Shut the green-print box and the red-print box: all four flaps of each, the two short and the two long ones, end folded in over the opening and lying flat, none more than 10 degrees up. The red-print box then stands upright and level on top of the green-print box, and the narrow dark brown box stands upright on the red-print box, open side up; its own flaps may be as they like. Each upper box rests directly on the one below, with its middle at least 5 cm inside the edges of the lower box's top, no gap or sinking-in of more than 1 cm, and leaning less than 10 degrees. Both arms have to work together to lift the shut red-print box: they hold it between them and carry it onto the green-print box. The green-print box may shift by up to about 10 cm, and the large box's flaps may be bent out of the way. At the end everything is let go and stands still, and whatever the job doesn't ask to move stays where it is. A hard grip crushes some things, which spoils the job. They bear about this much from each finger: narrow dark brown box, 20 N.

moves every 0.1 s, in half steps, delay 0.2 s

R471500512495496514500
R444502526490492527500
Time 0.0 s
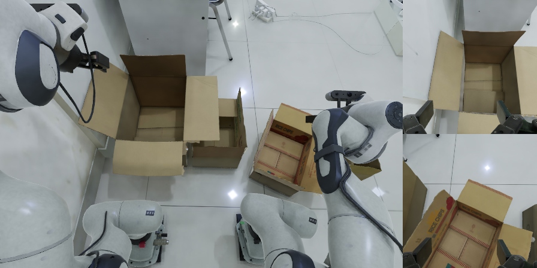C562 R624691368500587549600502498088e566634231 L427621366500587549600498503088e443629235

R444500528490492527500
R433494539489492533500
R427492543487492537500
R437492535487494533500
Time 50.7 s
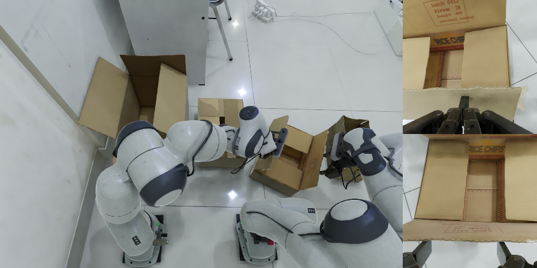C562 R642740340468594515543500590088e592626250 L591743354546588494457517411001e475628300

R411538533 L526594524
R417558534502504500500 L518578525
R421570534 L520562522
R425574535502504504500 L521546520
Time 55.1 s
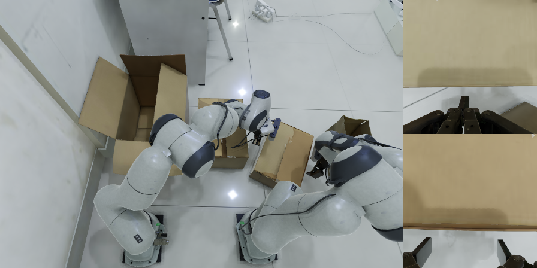C562 R646772349479597510544500590088e605624280 L585771380516597481456489411001e492652322

L494496496
L494498496
L494498496
L494500496
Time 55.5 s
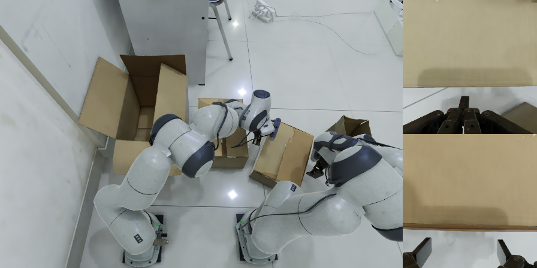C562 R647773349480598510544500590088e605625281 L585771380516597481456490411001e492652322

L494500496
L496500496
hold
hold
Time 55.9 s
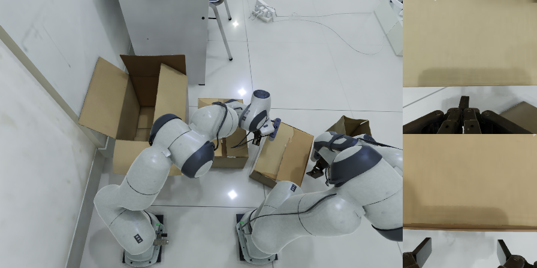C562 R647773349480598510544500590088e605625281 L584771379516597481456489411001e491652322

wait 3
R490500505 L514500495
R479500512 L529500488
R469500518 L537500485
R464498519 L541500485
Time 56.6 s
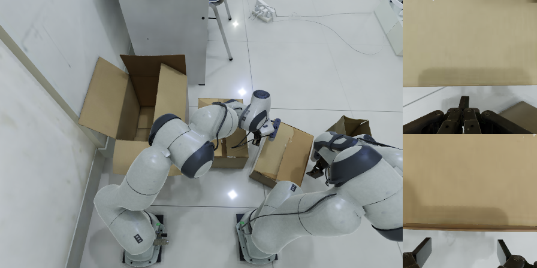C562 R646773349480598510544500590088e605624281 L584771379516597480456489411001e491651322

R458498523502502506500 L547500485498498496500
R454496521505504510500 L553500486497498492500
R446496522507502515500 L561498483495498488500
R434496527509502519500 L574496475493498483500
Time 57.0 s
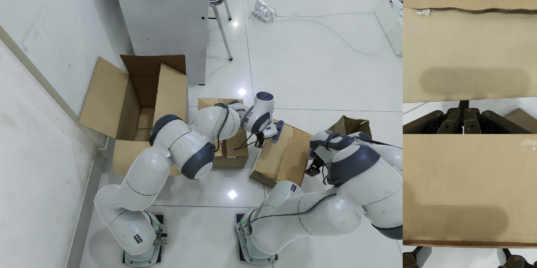C562 R643773351480598510543499590088e604624281 L587770376516597480456489411001e492651321

R434498527509502519500 L574496475493498483500
R436500527507500519500 L574496473493498483500
R436492529507500519500 L574490473493498483500
R436486529507500519500 L574484473493498483500
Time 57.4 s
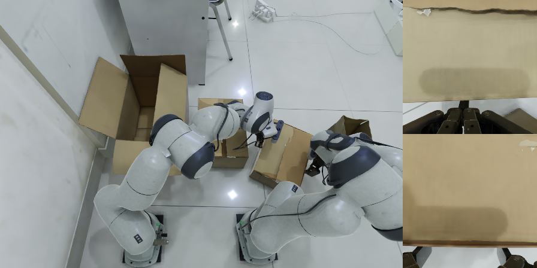C562 R643772351480597511544499590088e604624280 L587770376516597480456489411001e492651321

R436464529507500519500 L574462473493498483500
R438446527505500516500 L576440472493498483500
R438420523503498516500e453484454 L575402467493498483500
R439430517499498514500e463490455 L575408461493500485500
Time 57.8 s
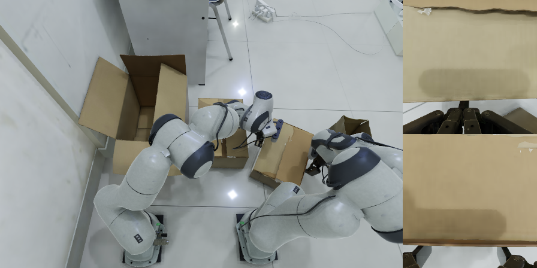C562 R642770352479597513544497590088e603624279 L587769377517597480456489411001e491651321

R437414513499498516500 L573384459493500485500
R431398515499500516500 L569370461493498487500
R426374519501500518500 L565356463493498487500
R416354524505498518500 L555346468493498487500
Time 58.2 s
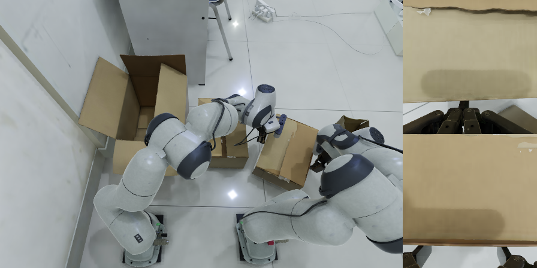C562 R644759353480597513544497590088e596622273 L588758377518596480456490411001e489647319

R416386524507498519500 L555384468493498487500
R410386523507498519500 L549388468493498489500
R398390526503496518500 L536390469493496491500
R387382532499494516500 L526380472493494491500
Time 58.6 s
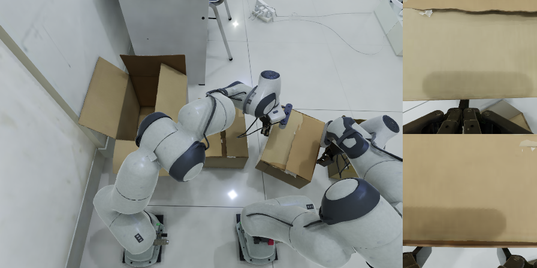C562 R644741354479597513543497590088e594623260 L587739378520596480457491410001e484641316

R395410530499494516500 L532404472493496489500
R404446523497496514500 L544434469495498490500
R415482514497498516500 L557466464493500489500
R421502508495500516500 L563488459493500489500
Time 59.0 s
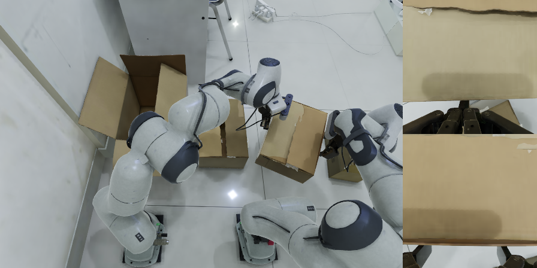C562 R640726356478596515541496591088e592625251 L583725379520596481459490409001e480637314

R423506506495500516500 L565494459493500491500
R423506508495500514500 L565494461493500489500
R423506510495500514500 L565494463493500489500
R423506510495500514500 L565494463493500489500
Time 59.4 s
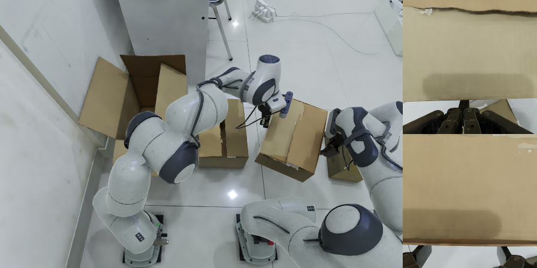C562 R639724356478596515541496591088e592626250 L582723379520596481459490409001e479635313

R423506510495500516500 L565494463493500489500
R398506528495492516500 L536494471493494489500
R372506545495486516500 L508494479493488489500
R358506554495482516500 L491492483495484490500
R343508562495480516500 L477486490495482488500
R362510548495486516500 L499480486497486486500
R358514548495486518500 L497478488497484484500
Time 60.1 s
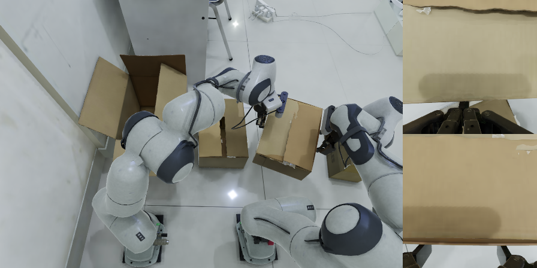C562 R634723360478597513536495593088e593626251 L576725380519596480463488408001e477634313

R360516546495486518500 L499478490497482484500
R350516553495484518500 L488480495497480484500
R366518544495488518500 L507480492497484482500
R362522546493486516500 L502478496497482482500
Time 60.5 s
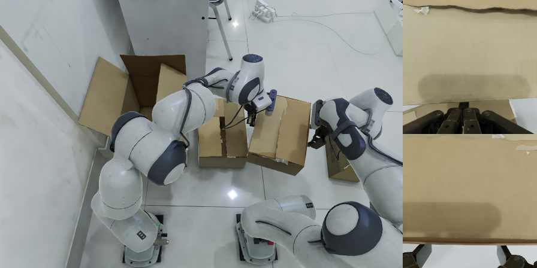C562 R625722366478597512530495595088e594625253 L566725382518597482469488406001e471630310

R360524548493486516500 L502476498498482480500
R350522553493484516500 L492476503498480480500
R341522558491482515500 L483476509499478480500
R364522542491486515500 L506474502499484480500
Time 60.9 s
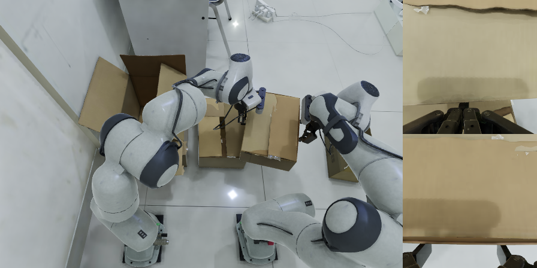C562 R615722373476597511523495597088e595624256 L556725384519597483476488404001e466627307

R367520540489486515500 L510474505499486480500
R365520540489486513500 L510472507501486480500
R352516549491484513500 L499474514501484480500
R344516552491484513500 L491474519501482480500
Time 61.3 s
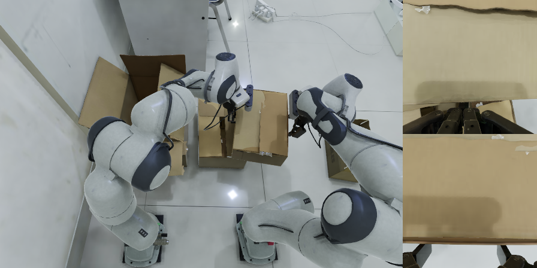C562 R605723379475597509516495599088e595623262 L545725387520597485484488402001e462624304

R365518538489488513500 L511474511501488480500
R365526536489488513500 L513478513502488478500
R365530538489486513500 L511482515502488478500
R359532540491486513500 L507486519502488478500
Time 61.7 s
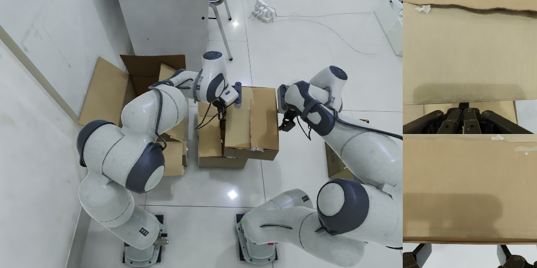C562 R595722386475596507510495599088e594621269 L534725390521597486491488401001e458623301

R352542543491486513500 L500496522501488480500
R353552541489486511500 L500504524503488480500
R361558536489488511500 L508508523503490480500
R382550523489490509500 L529500516503492480500
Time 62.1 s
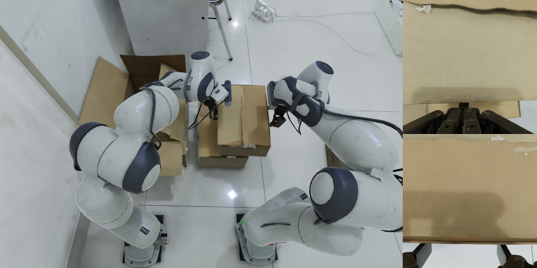C562 R585724392474596506505495600088e591620276 L524727393522597487496488401001e455622300

R397554514489492511500 L545502511503496480500
R407554505491496511500 L555504510503498480500
R412554501493498514500 L559508510503498480500
R414552500493498514500 L561510511503500480500
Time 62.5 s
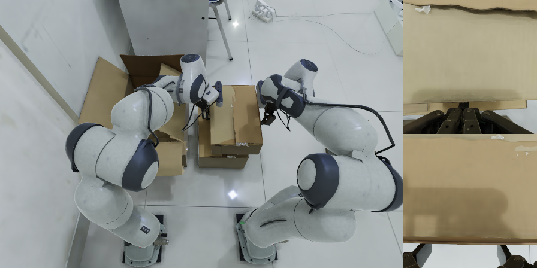C562 R578730397475597503501497600088e586619284 L517732395522597488500488401001e454622300

R416546496493500514500 L563504511503500480500
R420544494493500514500 L567504511501500482500
R422542492493500514500 L572504509501500482500
R425540490493500514500 L573504510501500482500
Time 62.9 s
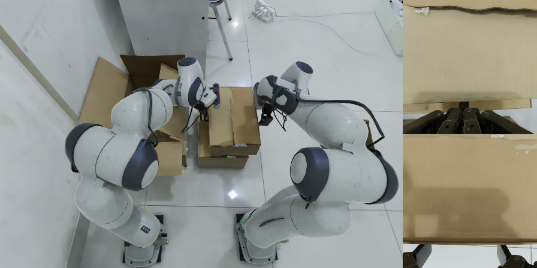C562 R576734398475597503500497600088e584619288 L515735395524597489500489401001e454622301

R425542490493500514500 L573508510501500482500
R425542490493500514500 L573508510501500484500
R423540490493502514500 L573510510501502484500
R423536490493502514500 L572510509501502484500
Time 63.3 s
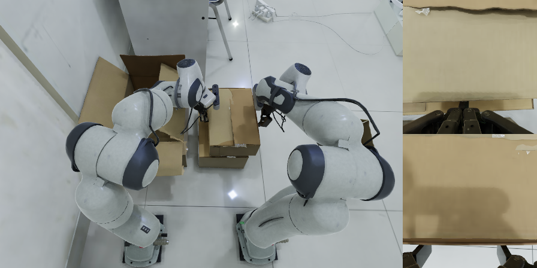C562 R576736398475597503499497600088e582619290 L515737395524596489501489401001e454622301

R421534488493502514500 L572510507501502486500
R421530488493502514500 L570510507501500486500
R419528488493502514500 L570510507501500486500
R419528488493500514500 L570510507501500486500
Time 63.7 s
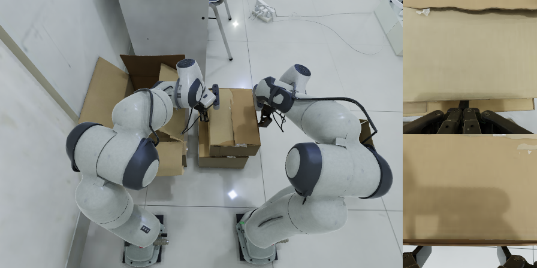C562 R576738399475597503499497600088e582619291 L515737395525596489500489401001e454622301

R419528488493500514500 L570510507501500486500
R419528488493502514500 L570510507501500486500
R419528488493502514500 L570510507501500486500
R437522489495502512500 L546506505501500490500
R454516493495500510500 L522502504500500494500
R472512494497500508500 L498500502500500496500
R490506495498500504500 L474496500500500500500
R502504494 L476464500
R513502493498500502500 L480430502
R519502489 L488400503
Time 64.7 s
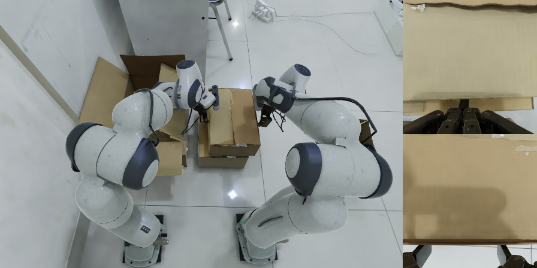C562 R577737400475597504500496600088e582619291 L514738394525596489501488401001e454622301

R513504485 L496406506
R531498482496496502500 L502406500
R552490480494494502500 L508410495
R570480479494494502500 L513410489
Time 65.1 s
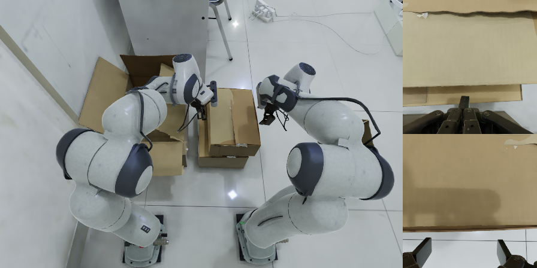C562 R581735401475597506502494600088e583619291 L512727393525596489499489401001e451620296

R556484476492494503500 L515426493
R558488476492494503500 L539444485
R558494476492492503500 L562462475
R568496475490492503500 L583474464
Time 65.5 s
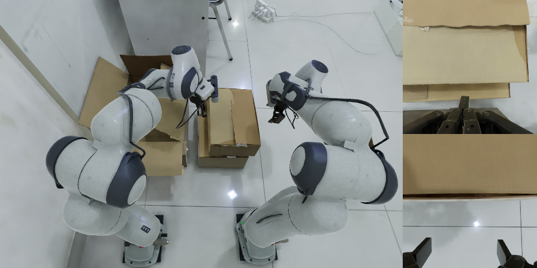C562 R592731402476597508503493600088e584619290 L512717390525596489500489401001e448619290

R554502478490492503500 L574480471
R560506478490494501500 L580482474
R564512481488494499500 L582482480
R572516479488494499500 L594480481
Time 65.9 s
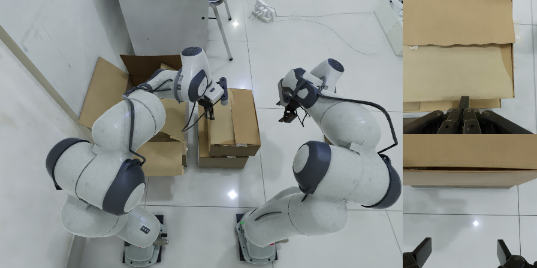C562 R603728400475597508503492600088e586619289 L521714384524596488500488401001e449619288

R557518482488494499500 L581480492
R559518482488496499500 L590482503504498496500
R559518482488498499500 L599488513504498496500
R568516479488498501500 L613492520506498496500
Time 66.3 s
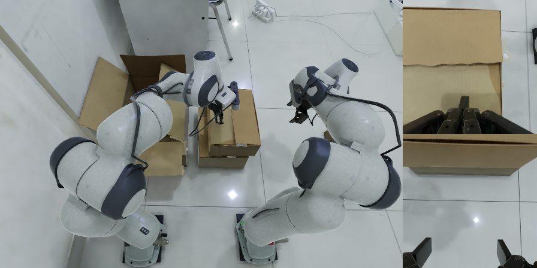C562 R615727398477597508503492600088e586620290 L531713378523596488499488401001e450619287

R551516484490498501500 L600498526
R553516482490498503500 L606502528506500498500
R553516482490500503500 L608502530508500499500
R562516481490500503500 L618502531510500499500
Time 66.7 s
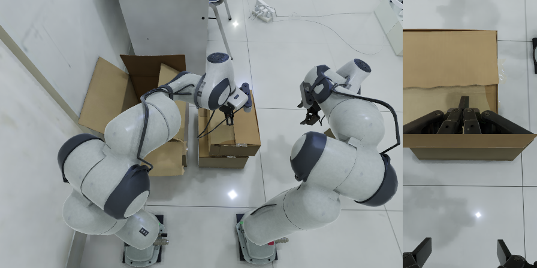C562 R627726396480598507504494600088e585620293 L542712376524597490499490401001e453619289

R547516485492500503500 L604500528508498499500
R551516484492500503500 L608502528508498499500
R553516484492500501500 L612502528510500499500
R562516481492500501500 L622502529512500497500
